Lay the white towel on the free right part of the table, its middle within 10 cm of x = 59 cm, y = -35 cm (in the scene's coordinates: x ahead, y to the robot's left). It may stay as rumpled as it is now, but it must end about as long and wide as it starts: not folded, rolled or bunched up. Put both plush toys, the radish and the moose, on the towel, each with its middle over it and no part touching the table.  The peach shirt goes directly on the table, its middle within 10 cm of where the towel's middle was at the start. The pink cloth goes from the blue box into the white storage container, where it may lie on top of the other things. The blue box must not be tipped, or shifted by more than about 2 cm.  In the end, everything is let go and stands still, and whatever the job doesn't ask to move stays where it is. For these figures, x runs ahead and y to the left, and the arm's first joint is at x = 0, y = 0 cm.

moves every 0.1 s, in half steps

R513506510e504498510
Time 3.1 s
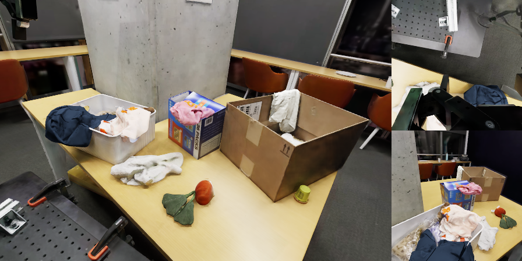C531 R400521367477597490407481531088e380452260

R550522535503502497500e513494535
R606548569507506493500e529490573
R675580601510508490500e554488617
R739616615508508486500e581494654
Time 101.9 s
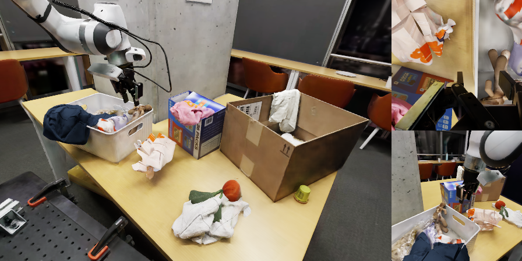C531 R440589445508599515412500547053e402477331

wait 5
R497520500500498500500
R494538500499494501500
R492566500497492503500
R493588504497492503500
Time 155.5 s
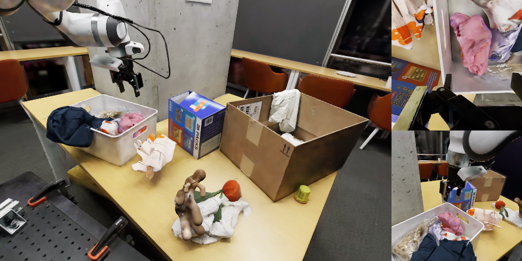C531 R435585461507599513411501546081e414490337

R487458459492496506500
R488484463492496506500
R488492469493494507500
R488492472494494506500
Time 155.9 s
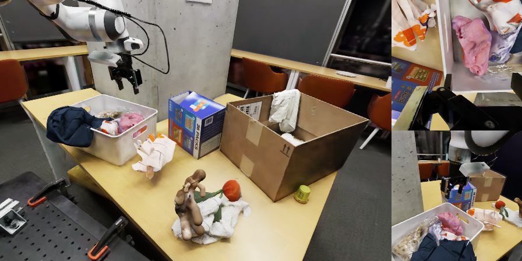C531 R435583459507599511411501546081e413487336

R488488475494494506500
R491486477496496504500
R494484483
R497488489
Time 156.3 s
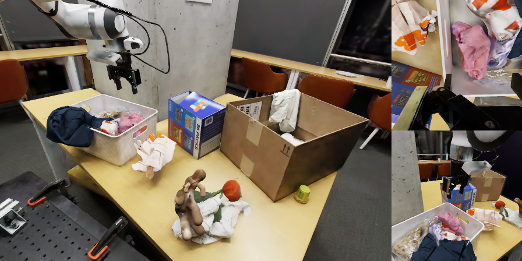C531 R434582456505599510411500545081e414486335

R498494493
hold
R500504500
R501506504
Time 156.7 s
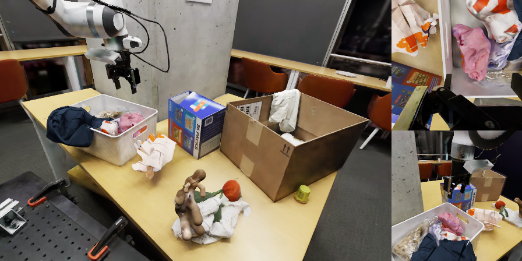C531 R433581455505599509410500544081e414485334

R501504504
R503502506
R503502506
R503502506
R502502507
R502502507
R502502507
R502502507
R502502507
R502502507
R502502507
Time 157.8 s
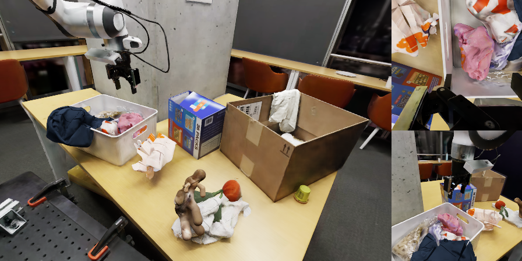C531 R433581455505599509410500544081e414485334

R500502506
R501502504
R501502504
hold
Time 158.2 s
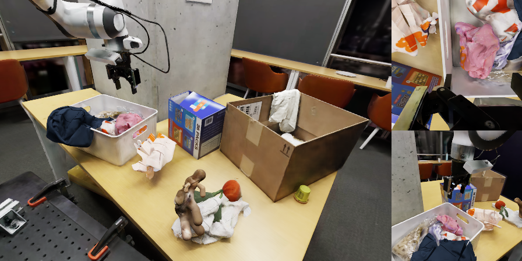C531 R433581455505599509410500545081e414485334

hold
hold
hold
hold
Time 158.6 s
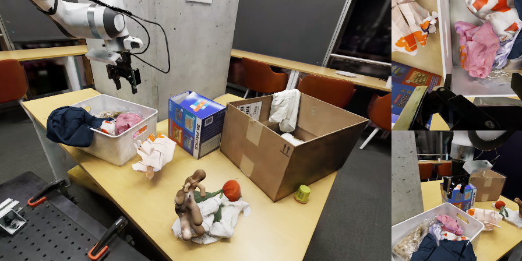C531 R434582456505599510411500545081e414485334

hold
hold
hold
hold
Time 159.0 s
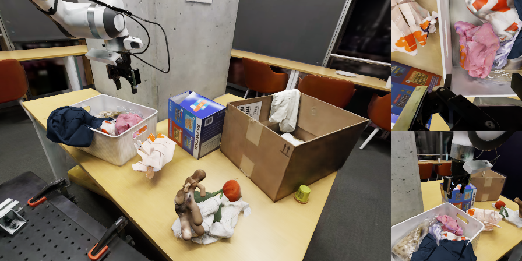C531 R433582456505599510410500545081e414485334

hold
hold
hold
hold
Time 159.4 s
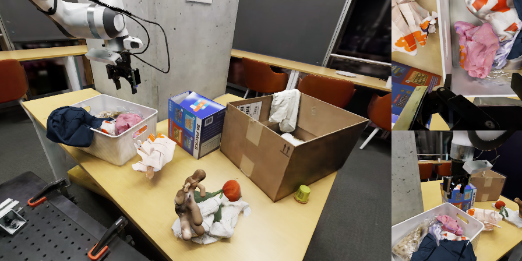C531 R433582456505599510410500545081e414485334

hold
hold
hold
hold
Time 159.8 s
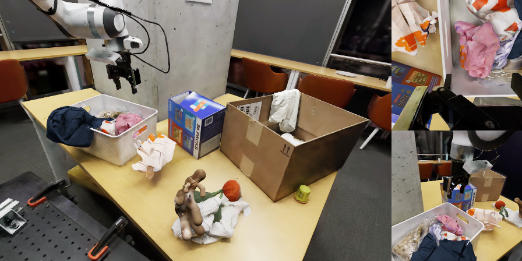C531 R433582456505599510410500545081e414485334

done
